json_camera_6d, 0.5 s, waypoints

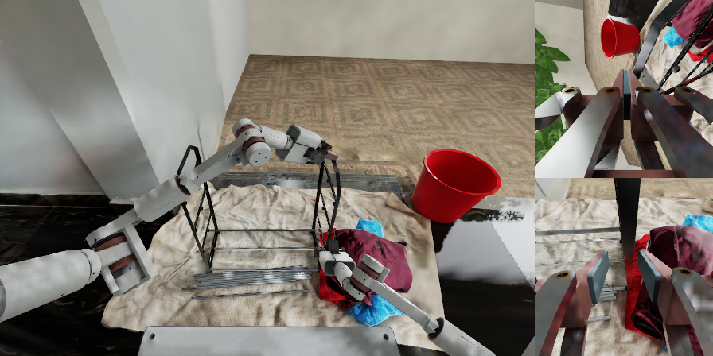R 205 241 889, 3 -4 100, 100 3 -3, 34. L 186 -64 726, 74 10 67, -48 77 41, 0. Base. Camera 1029, 0 -71 -71
{"right": {"position": [0.205, 0.241, 0.889], "rotation": [0.027, -0.999, -0.041, 0.999, 0.028, -0.025], "gripper": 0.034}, "left": {"position": [0.186, -0.064, 0.726], "rotation": [0.473, 0.628, -0.618, -0.484, 0.771, 0.414], "gripper": 0.000}, "base": [0.000, 0.000, 0.000]}

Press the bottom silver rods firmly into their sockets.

{"right": {"position": [0.204, 0.241, 0.897], "rotation": [0.028, -0.999, -0.040, 0.999, 0.029, -0.024], "gripper": 0.034}, "left": {"position": [0.185, -0.060, 0.728], "rotation": [0.469, 0.632, -0.617, -0.509, 0.764, 0.396], "gripper": 0.000}, "base": [0.000, 0.000, -0.001]}
